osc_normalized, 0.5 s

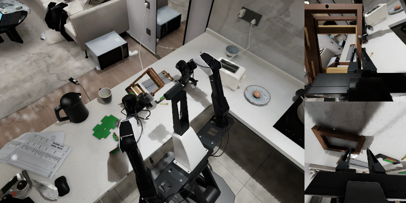R 358 -361 30, 24 8 -97, -33 94 0, 41. L 338 -45 234, 9 -99 -13, -87 -2 -50, 10. Camera -158 469 1154, 41 -42 -81, -72 -69 0

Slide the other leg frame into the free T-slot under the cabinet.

[0.018, 0.008, -0.072, 0.004, -0.004, 0.015, 0.27, 0.000, 0.000, 0.000, 0.000, 0.000, 0.000, 1.00]
